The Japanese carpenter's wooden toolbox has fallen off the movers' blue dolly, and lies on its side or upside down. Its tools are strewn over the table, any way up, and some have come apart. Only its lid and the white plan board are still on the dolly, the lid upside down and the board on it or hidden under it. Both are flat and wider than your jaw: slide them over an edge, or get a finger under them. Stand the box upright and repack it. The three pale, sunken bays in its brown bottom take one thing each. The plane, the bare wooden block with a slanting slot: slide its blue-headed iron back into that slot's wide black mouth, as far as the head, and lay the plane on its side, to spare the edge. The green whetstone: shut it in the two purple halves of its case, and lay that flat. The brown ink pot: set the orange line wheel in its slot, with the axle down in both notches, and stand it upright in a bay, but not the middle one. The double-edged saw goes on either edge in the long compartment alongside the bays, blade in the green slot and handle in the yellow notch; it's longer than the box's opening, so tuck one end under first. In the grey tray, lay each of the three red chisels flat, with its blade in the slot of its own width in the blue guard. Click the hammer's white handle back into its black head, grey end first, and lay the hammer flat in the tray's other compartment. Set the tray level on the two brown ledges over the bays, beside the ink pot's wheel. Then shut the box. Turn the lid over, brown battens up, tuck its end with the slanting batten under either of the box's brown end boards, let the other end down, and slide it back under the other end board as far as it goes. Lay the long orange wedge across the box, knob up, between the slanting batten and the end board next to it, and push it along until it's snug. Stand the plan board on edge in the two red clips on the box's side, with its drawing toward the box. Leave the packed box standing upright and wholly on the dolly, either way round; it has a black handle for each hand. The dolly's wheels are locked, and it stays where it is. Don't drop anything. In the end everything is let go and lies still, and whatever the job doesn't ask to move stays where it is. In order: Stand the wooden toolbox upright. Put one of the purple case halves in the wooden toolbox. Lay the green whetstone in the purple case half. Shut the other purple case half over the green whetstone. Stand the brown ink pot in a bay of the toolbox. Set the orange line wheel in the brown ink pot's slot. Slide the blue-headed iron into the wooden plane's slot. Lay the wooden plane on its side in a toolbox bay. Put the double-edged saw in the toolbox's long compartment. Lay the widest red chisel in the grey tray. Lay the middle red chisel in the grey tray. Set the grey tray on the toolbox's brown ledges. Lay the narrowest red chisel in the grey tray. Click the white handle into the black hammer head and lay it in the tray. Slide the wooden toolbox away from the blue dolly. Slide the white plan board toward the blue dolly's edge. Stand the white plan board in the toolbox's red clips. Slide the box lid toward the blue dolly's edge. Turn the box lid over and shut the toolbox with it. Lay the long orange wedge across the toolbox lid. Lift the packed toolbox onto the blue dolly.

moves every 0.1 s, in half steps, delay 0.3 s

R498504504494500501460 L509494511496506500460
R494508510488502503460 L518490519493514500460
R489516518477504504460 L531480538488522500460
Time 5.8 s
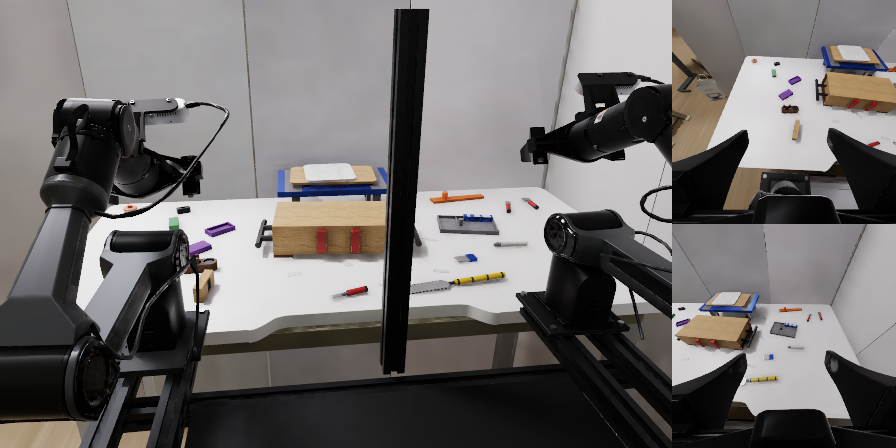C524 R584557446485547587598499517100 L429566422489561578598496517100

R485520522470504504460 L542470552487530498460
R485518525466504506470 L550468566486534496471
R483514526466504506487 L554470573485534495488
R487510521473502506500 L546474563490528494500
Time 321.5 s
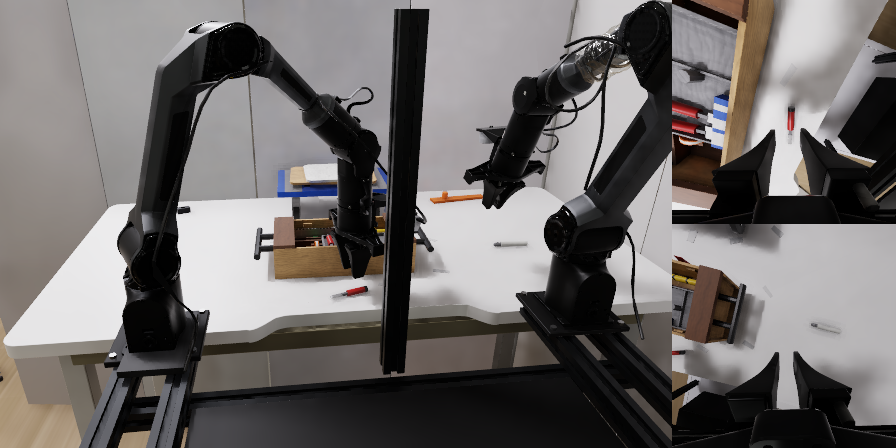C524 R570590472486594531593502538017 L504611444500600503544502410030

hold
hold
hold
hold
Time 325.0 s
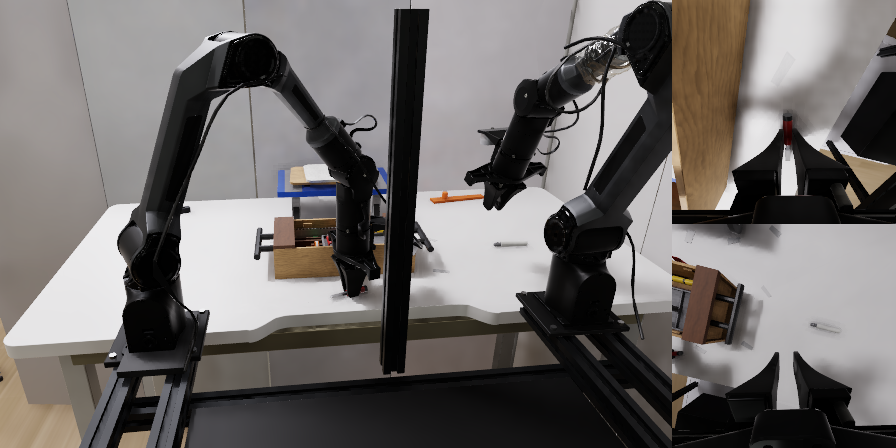C524 R570591472486594531593502537017 L504621442500600501541501409010

L502398515502488496491
L501384530504474495491
L500380539504464495491
L495408547505456497491
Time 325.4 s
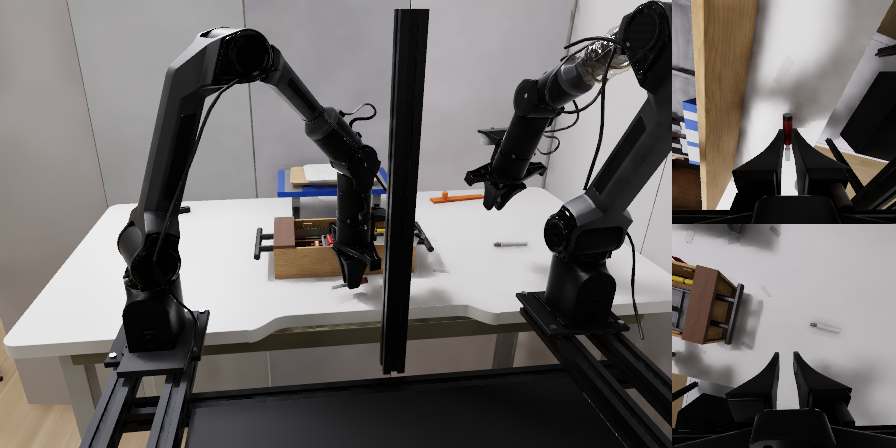C524 R570591472486594531593502537017 L504614442499600501542502409010

L494438550505452497491
L494466550505452497491
L495480551504450495491
L496488553504450495491
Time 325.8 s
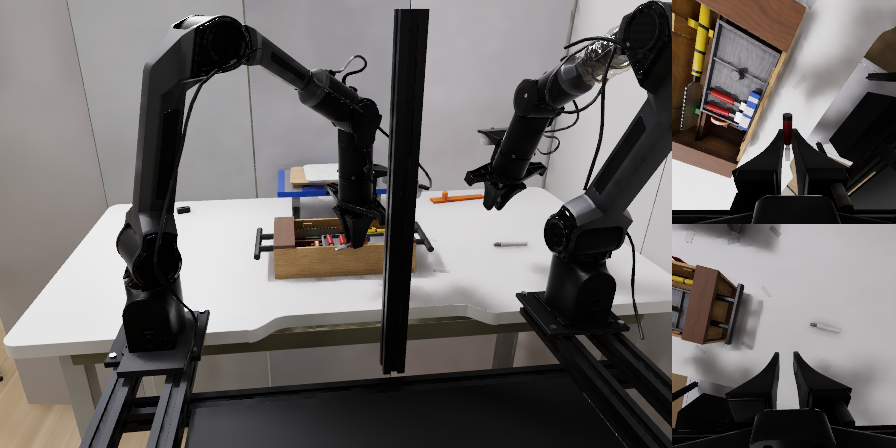C524 R570591472486594531593502537017 L505598449501600504558503419010

L496494553504450495491
L496494553505450497491
L498494552505450497491
L498492552504450495491
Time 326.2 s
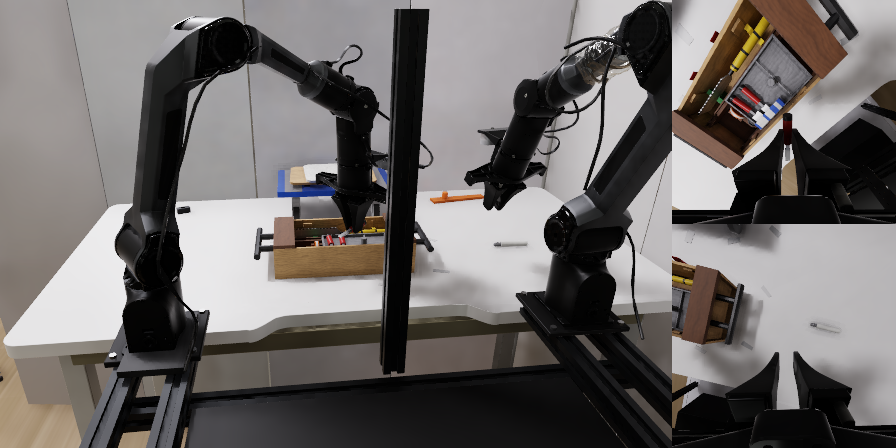C524 R570591472486594531593502537017 L504596457502600508578504438010

L496492553504452495491
L496492553504452495491
L495492551505450497491
L495492551505450497491
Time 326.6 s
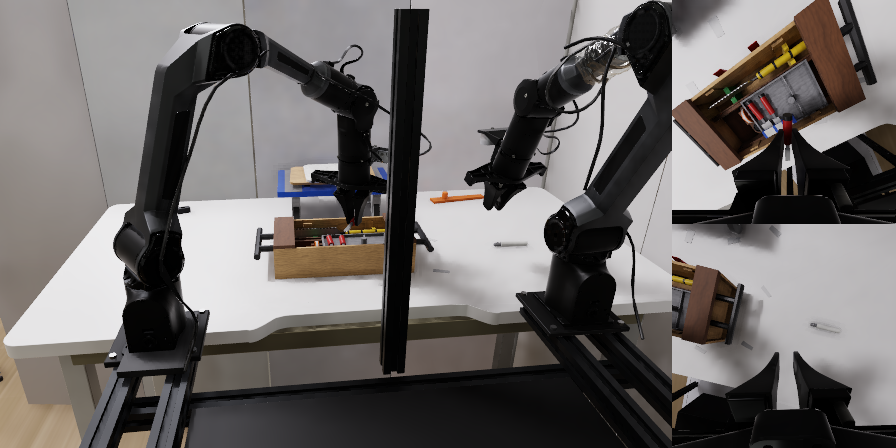C524 R570591472486594531593502537017 L504596466501599511592503462010

L493492552507450496491
L495512542505458497491
L495528531503466498491
L498532520502478496491
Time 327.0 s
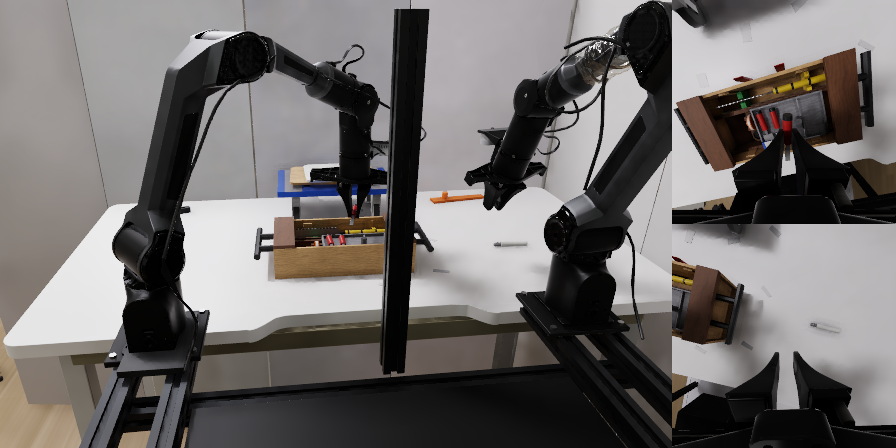C524 R570591472486594531593502537017 L504596474499599514599502489010

L503528512502488496491
L504524507504494495491
L502522503
L501520502
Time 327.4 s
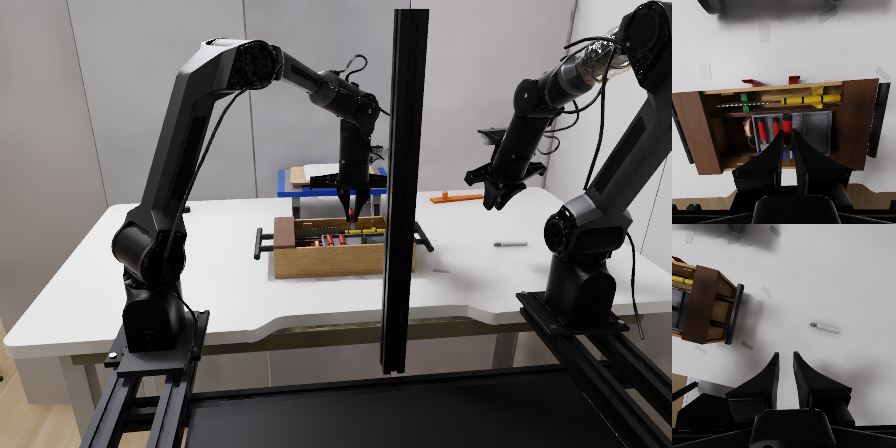C524 R570591472486594531593502537017 L503600478496599515600503506010

L503516501
L502514499
L502514499
L503514498
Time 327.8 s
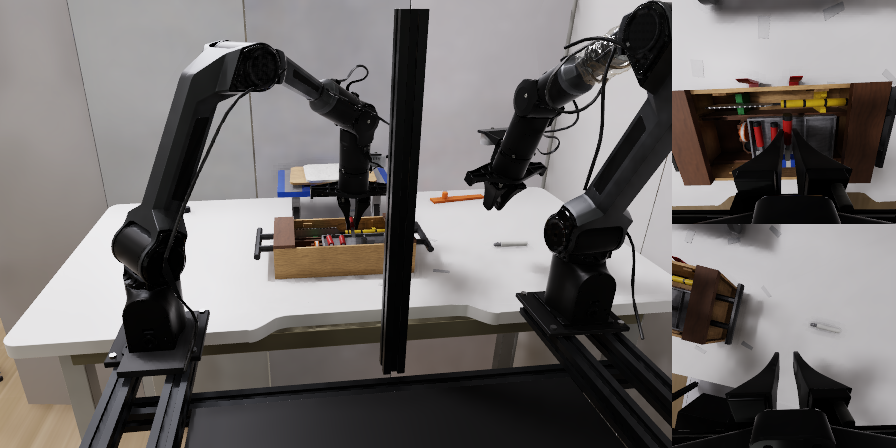C524 R570591472486594531593502537017 L503604478497599515600502508010

L504508500
L504502500
L503498501
hold
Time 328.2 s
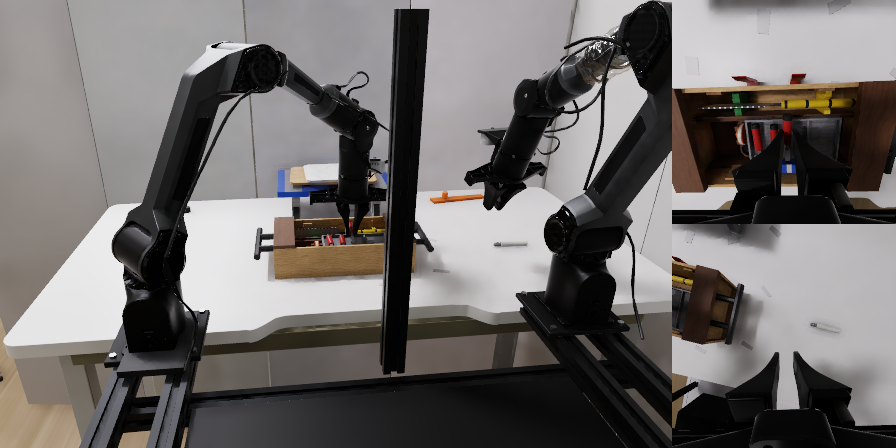C524 R570591472486594531593502537017 L503607477497599515600502509010

hold
L503498501
L503496501
L503496501
L503496501
L503496501
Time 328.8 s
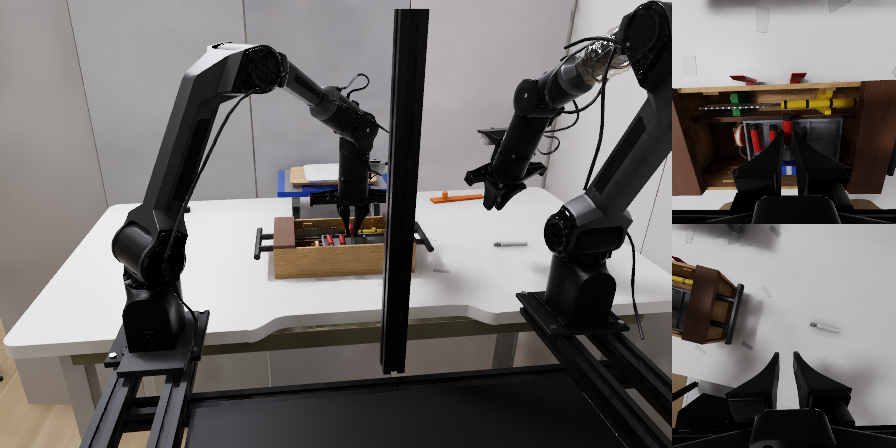C524 R570591472486594531593502537017 L503608477497599516600502509010

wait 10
L502500499
L501502497
L501506495
L500506496
L499506494
L496506493
L498506492
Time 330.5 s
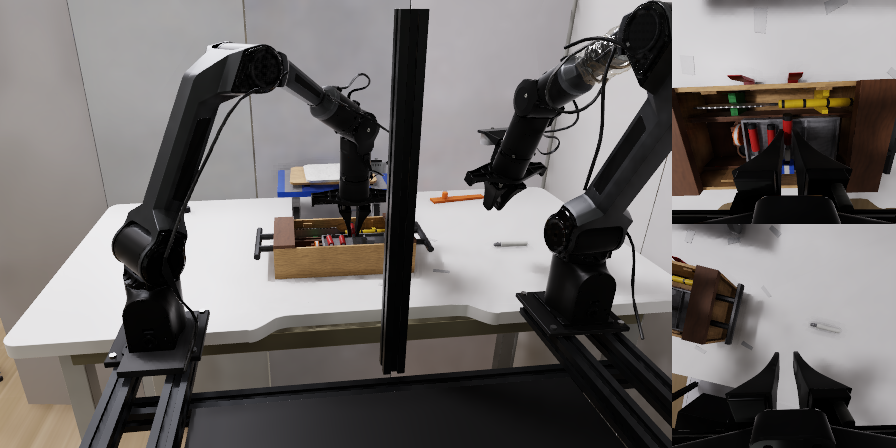C524 R570591472486594531593502537017 L504607477498599516600501509010

L498506492
L497506490
L497506488
L496506486
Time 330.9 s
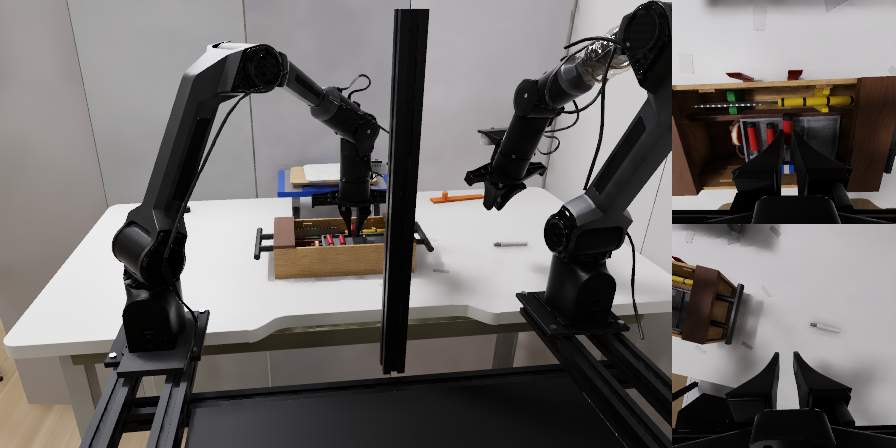C524 R570591472486594531593502537017 L504608477498599517600501509010

L498506489
L498504492
L496506493
L497506495
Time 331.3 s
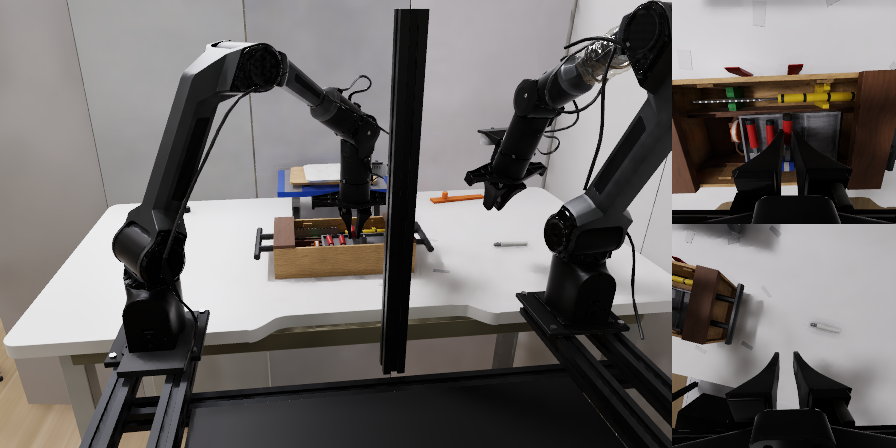C524 R570591472486594531593502537017 L504608475498599517600501509010

L497504495
L497506495
L497506495
L497504495
L498502497
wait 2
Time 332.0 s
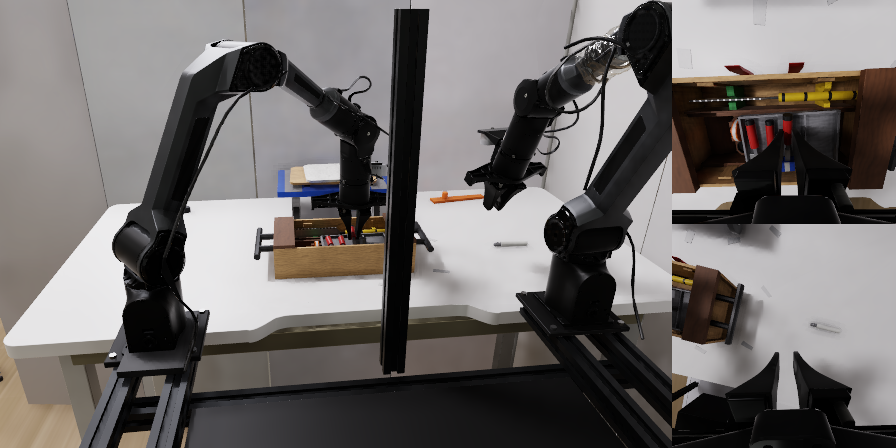C524 R570591472486594531593502537017 L504608475498599517600501509010

hold
L496502505498496501491
L493502511498492501491
L493502511498492501491
L494502510498494501491
L495504507
L497504502
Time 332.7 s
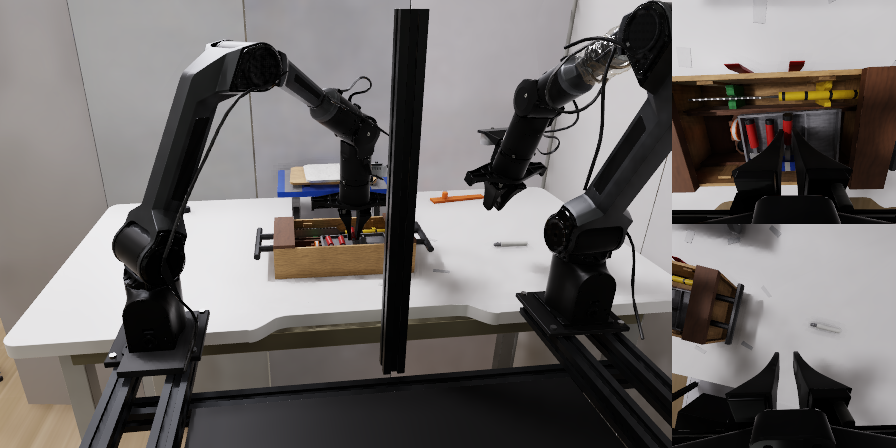C524 R570591472486594531593502537017 L504608475498599517600501509010

L499504498
L500504496
L500506496
L499506494
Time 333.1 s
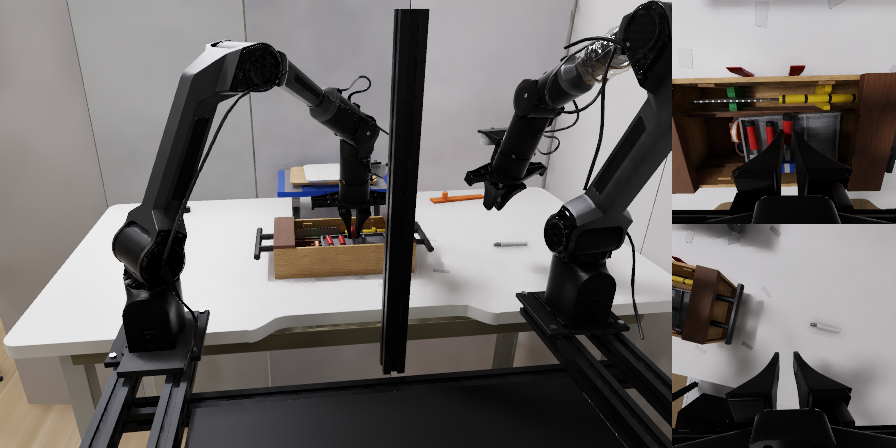C524 R570591472486594531593502537017 L504608476498599517599500510010

L498506489
L497506490
L496506493
L496504493
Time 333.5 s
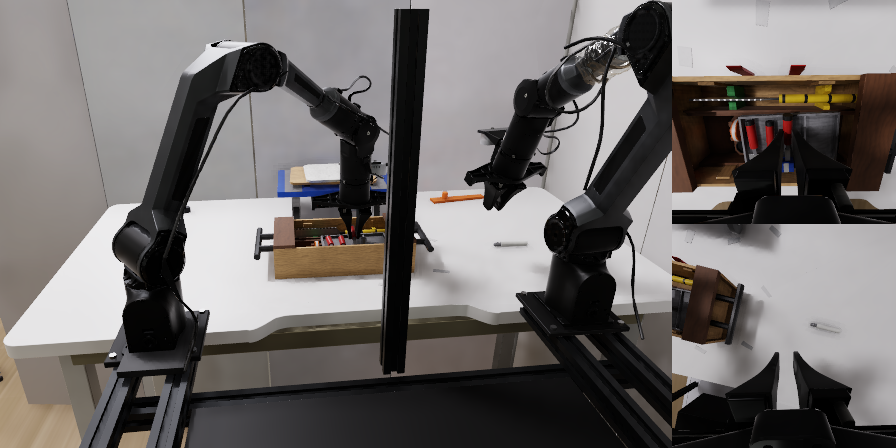C524 R570591472486594531593502537017 L504608475498599517599500511010

L496504493
L496506493
L496504493
L498504492
L499504494
L499504494
L500504496
L500502496
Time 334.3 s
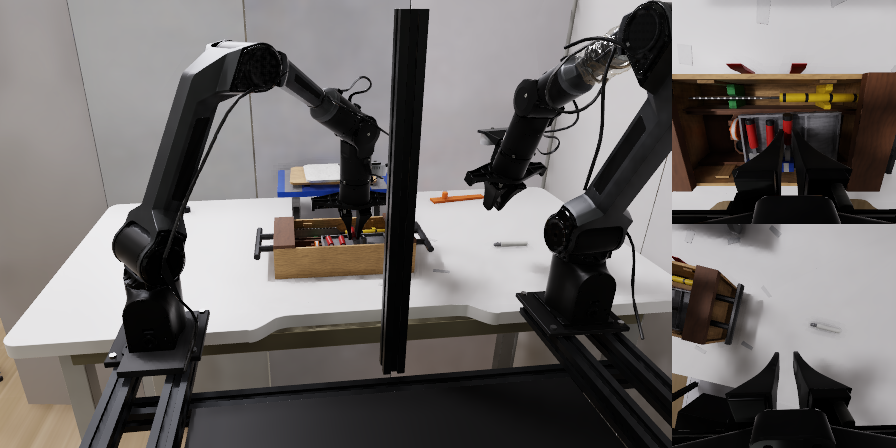C524 R570591472486594531593502537017 L504608475498599517599500512010

hold
L500498504
L500498507
L500498507
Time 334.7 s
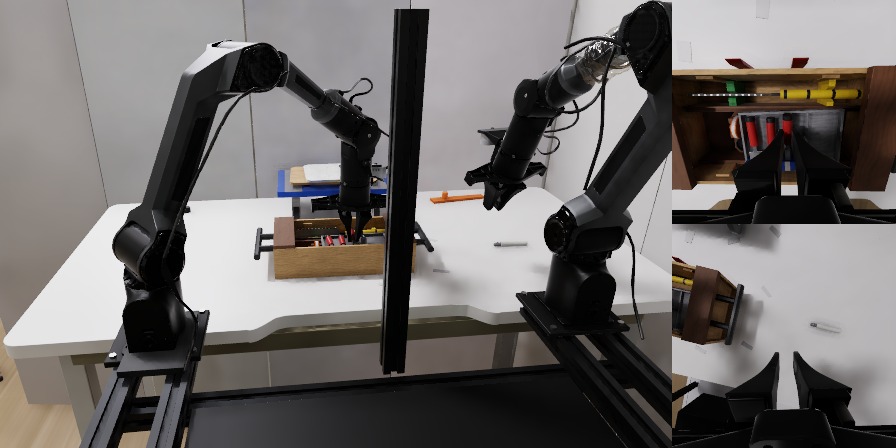C524 R570591472486594531593502537017 L504609474497599516599501511010

L500498507
L500498504
L500498504
L500500504
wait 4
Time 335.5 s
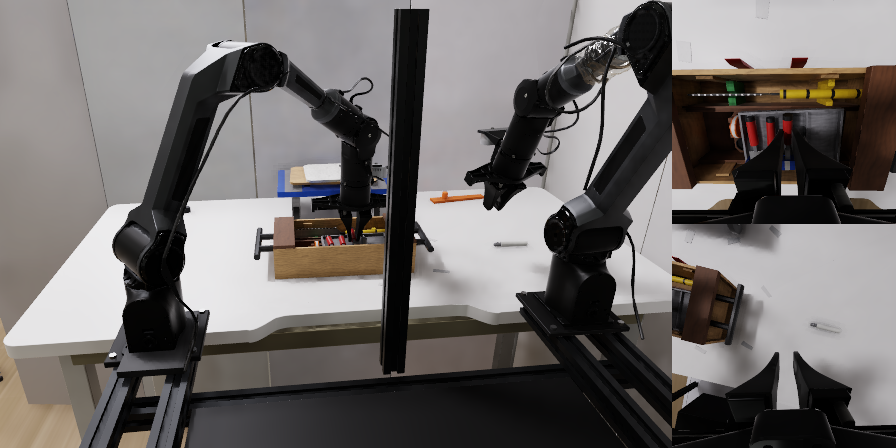C524 R570591472486594531593502537017 L504609474497599516599501511010

L501500497501500497507
L500502493
L500504488
L500502484
L501502490496498498500
L499502494492498498500
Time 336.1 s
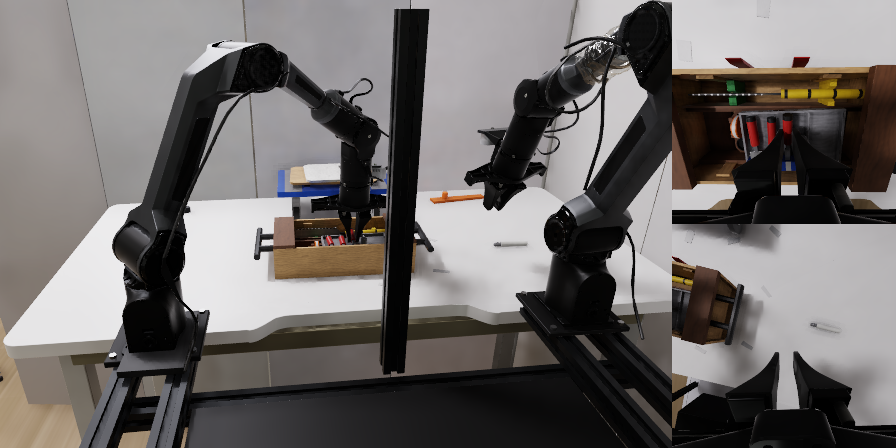C524 R570591472486594531593502537017 L503609474496599516599502511010

L500500496494500497500
hold
hold
hold
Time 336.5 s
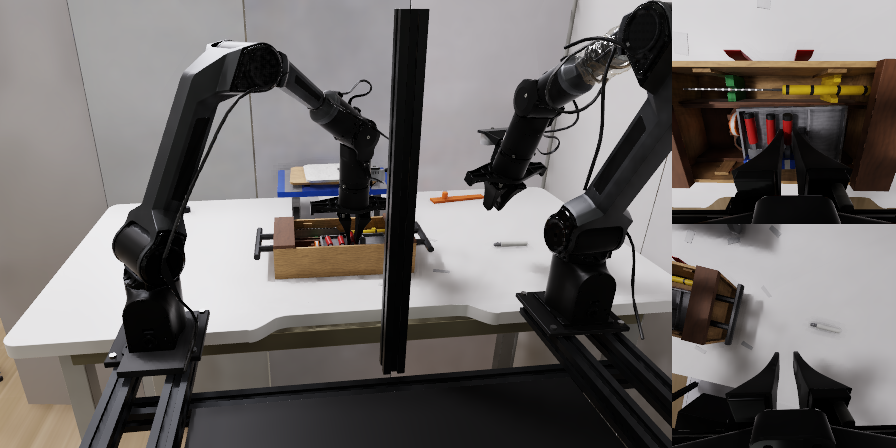C524 R570591472486594531593502537017 L503610473497599514599501513010

hold
L499500498498500501514
hold
L499500498500500500496
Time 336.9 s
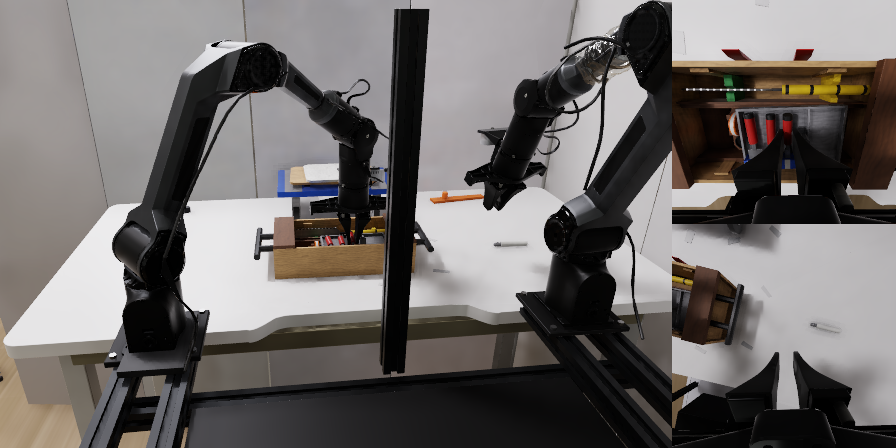C524 R570591472486594531593502537017 L503610472498599513599500512010

L500500500500500500491
hold
hold
hold
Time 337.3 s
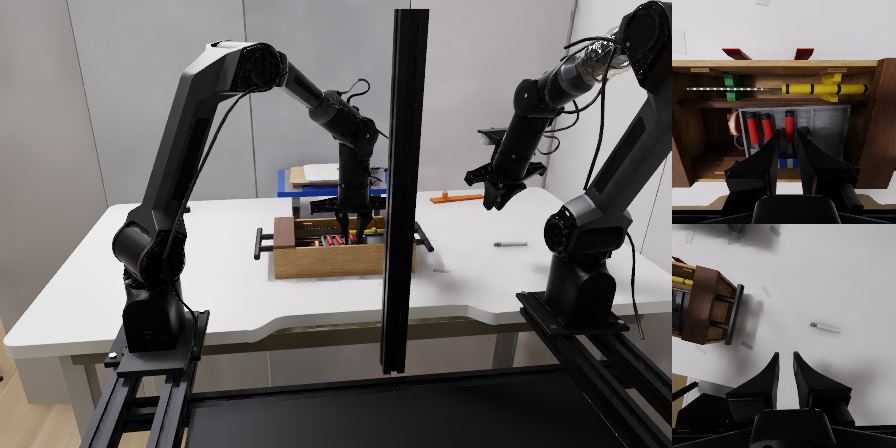C524 R570591472486594531593502537017 L503610472498599512599501512016

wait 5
L502496499
L502492499
L501486497
L501482497
L501472497
L503462498
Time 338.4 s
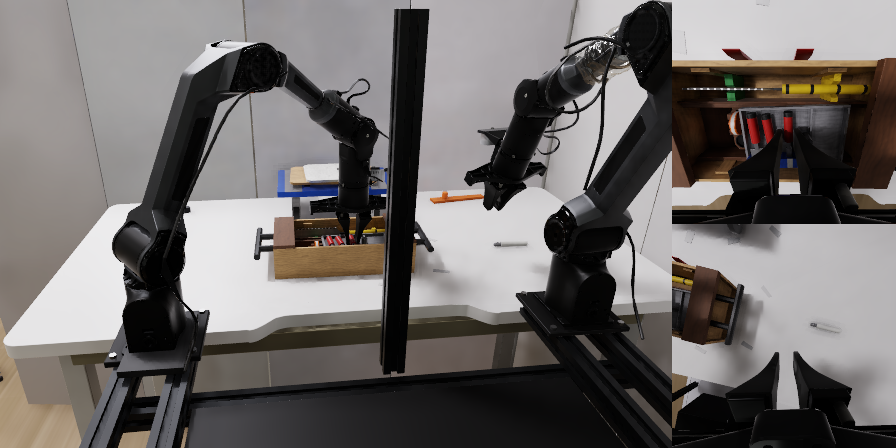C524 R570591472486594531593502537017 L503610472498599512599501512014

L503448498
L502440499
L502454499
L503472498
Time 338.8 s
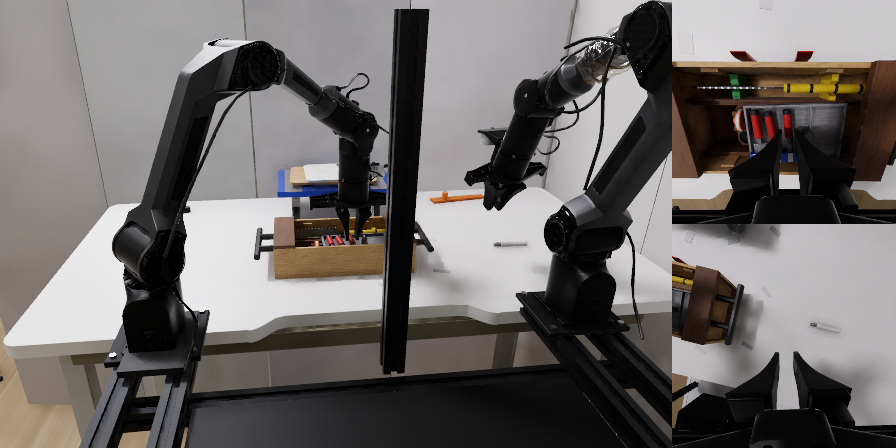C524 R570591472486594531593502537017 L503607472497599512599501513014

L502486496
L502490496
L502492496
L503492498
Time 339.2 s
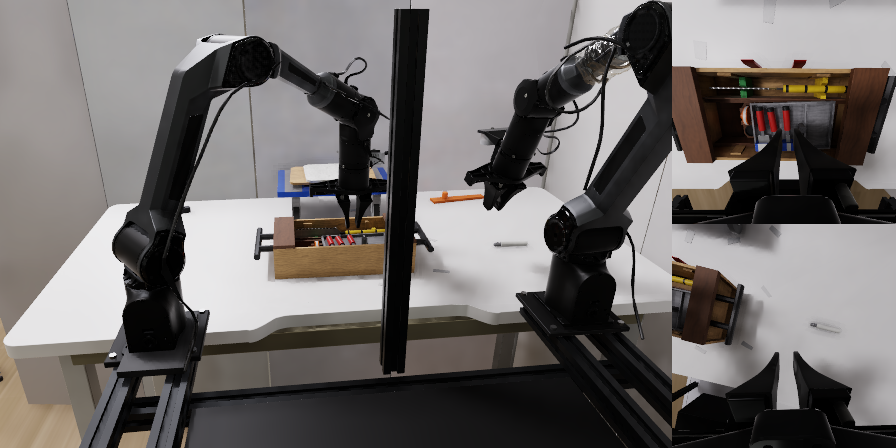C524 R570591472486594531593502537017 L503601472497599512599501513014

L503492498
L502494499
L502496499
hold
hold
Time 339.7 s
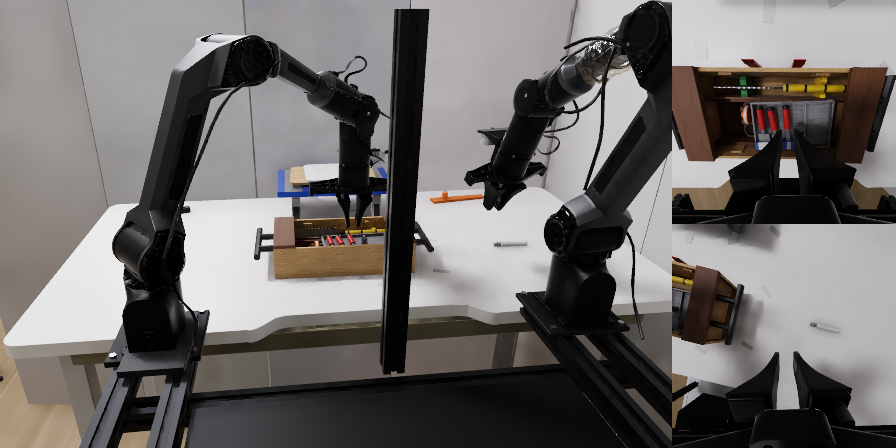C524 R570591472486594531593502537017 L503600472498599512599501513014

hold
R502504503499492498514 L481492511500500500538
R507506508498486497514 L465484523501498502538
R510510510496480493508 L444478535501494502523
R510512513496476493500 L427476542502492503505
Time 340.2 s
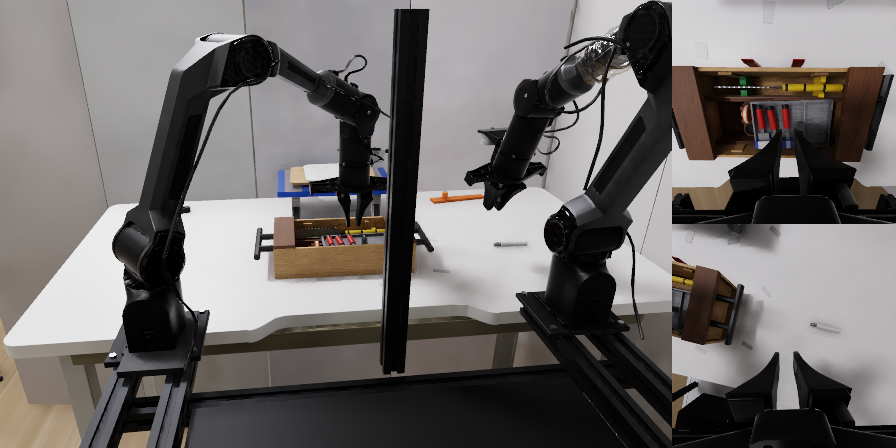C524 R570591472486594531593502537020 L503600472498599512599501512021

R508508514499478494500 L436482537502494503500
R509506516499476494500 L433492536502496503500
R510506517499474494500 L425500539502496503500
R512508521499472494500 L418502543502494503500
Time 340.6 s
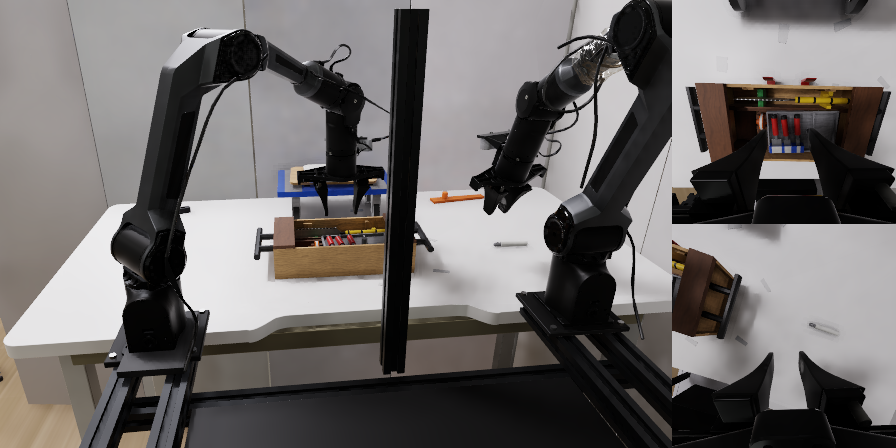C524 R572594473486595527589500546031 L496595477498599514599500515051

R506504515498480497500 L440504532
R506504515498480497500 L441510534503496501500
R507506517497478495500 L436514537504496502500
R512510516496474493500 L425518546505496501500
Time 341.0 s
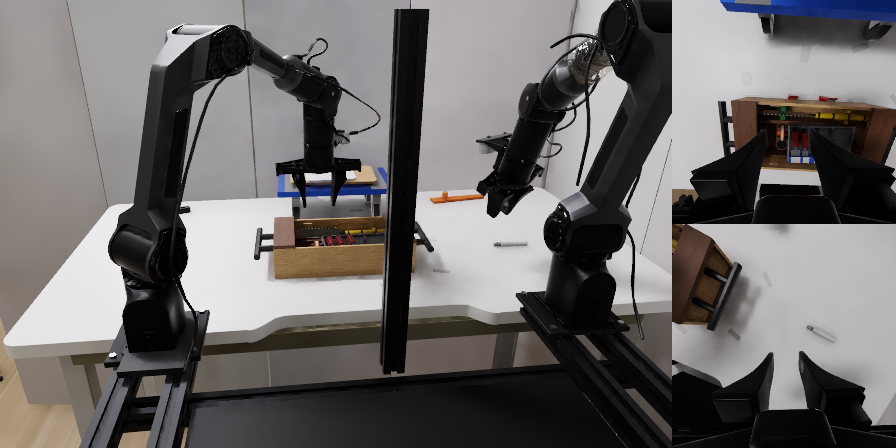C524 R574596475486596524582498557031 L485594483496599514598501518052

R507506512497480495500 L445514537504496500500
R507506512497480495500 L444516539505496501500
R510506513495476496500 L439518542504496502500
R511510515494472494500 L429522548504494502500
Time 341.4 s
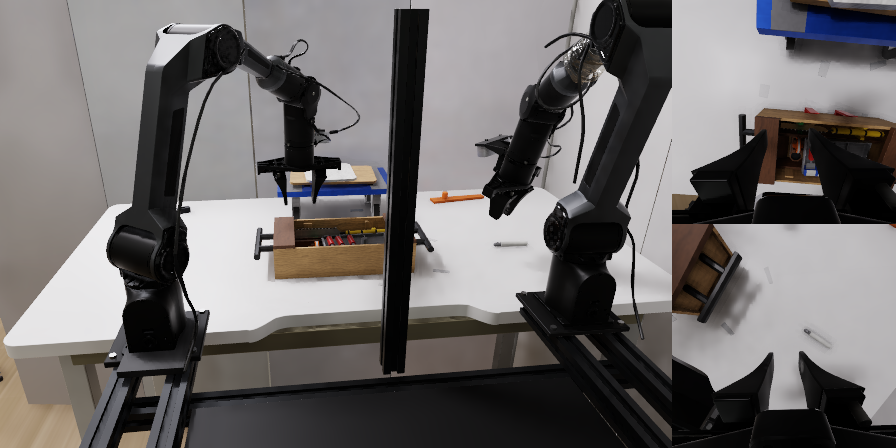C524 R576597477486597521575496566031 L475595489495599514598502521052

R506506510495480496500 L443522538
R506506510495480496500 L445520541504496500500
R511508512497478495500 L439520547505496501500
R515510514496472493500 L429522553505496501500
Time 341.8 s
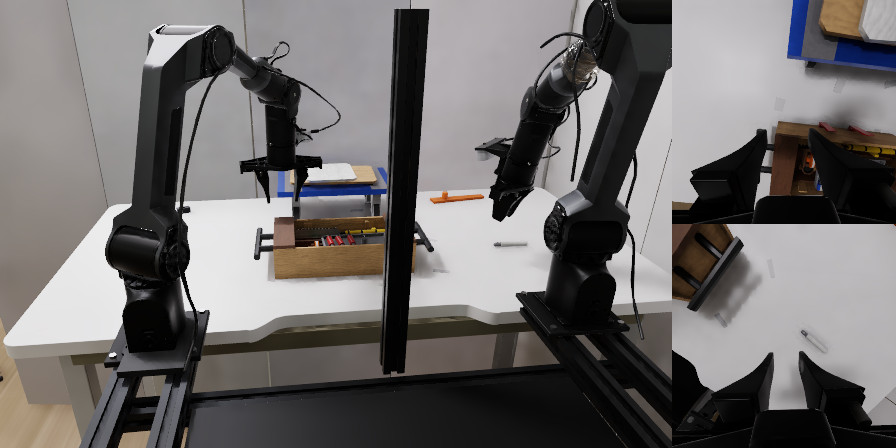C524 R578599479486597518566496575031 L466596494494599515597502524052

R510506510497480495500 L445520541504496500500
R509506511497478495500 L445520541504496500500
R511508512494476494500 L438520545505496501500
R515510514493472492500 L431522552505494501500
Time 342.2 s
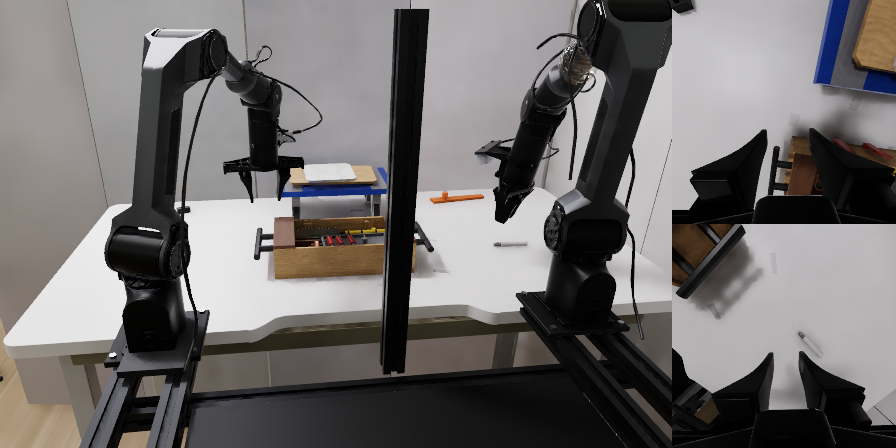C524 R579601481487598515557495582031 L456598500493598516597502526052

R512508509496478493500 L447518540504494500500
R512508509496478493500 L445518541504496500500
R513508511496476493500 L438520545504496500500
R517510513495472491500 L430522550505494501500
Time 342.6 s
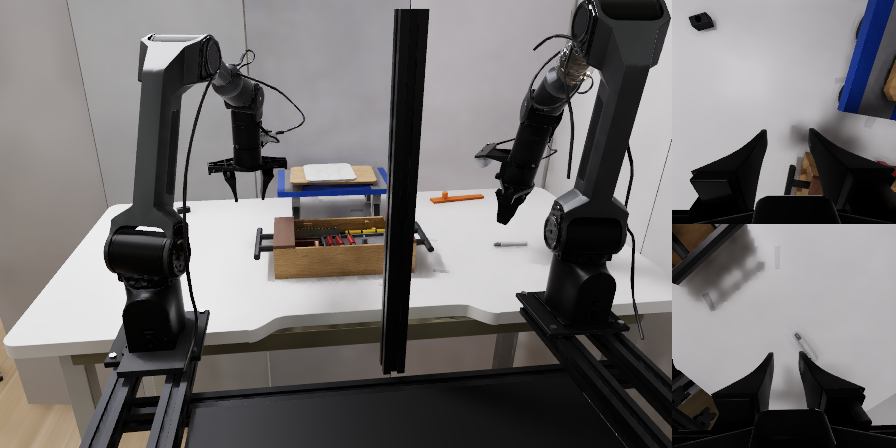C524 R581602482488599512548495588031 L446600506492598518596502528052

R513508511496478493500 L443520538504494500500
R515508510496478493500 L443520538504494500500
R515508510496476493500 L437520543504496500500
R517510513493472492500 L428522551505494501500
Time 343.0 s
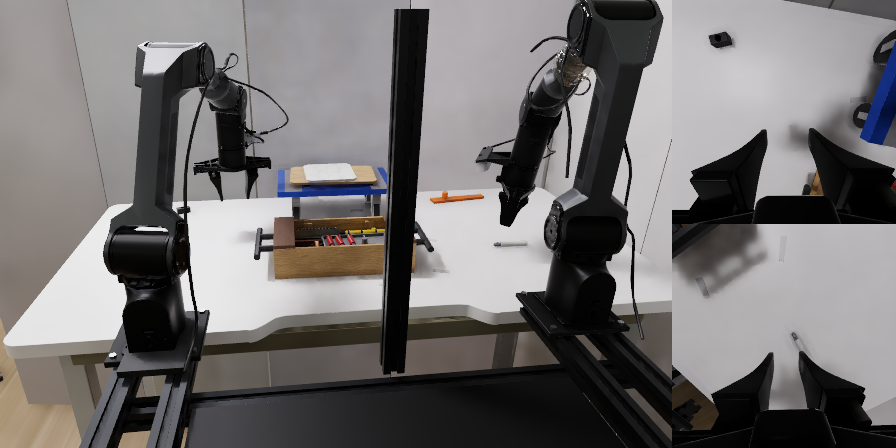C524 R582604484489599509537495593031 L437602512492598519595502531052

R512508509494478494500 L444518535
R514508508496478493500 L443518533
R515510510495474491500 L436520537501496502500
R519510512495470491500 L427522542501494502500
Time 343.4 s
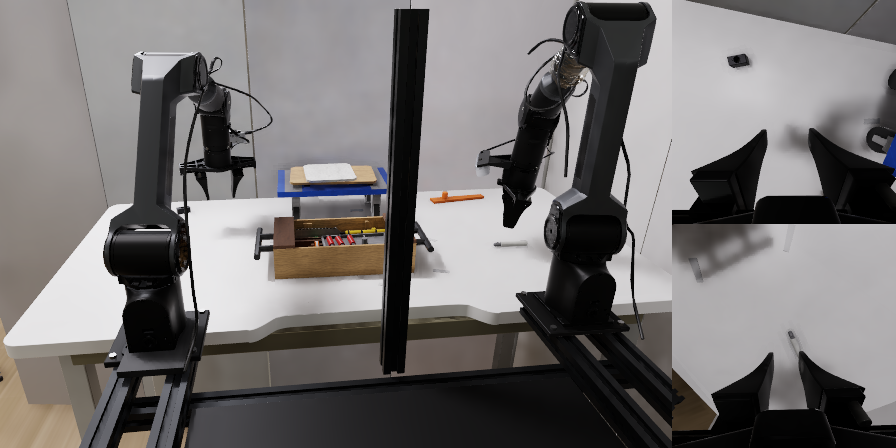C524 R584606486491599506526496596031 L427604519491597521594501534052

R515506510496478493500 L442522527500494500500
R514506508494478494500 L442522524500494500500
R514508508494480494500 L446522527
R514508508494478494500 L447520528500496500500
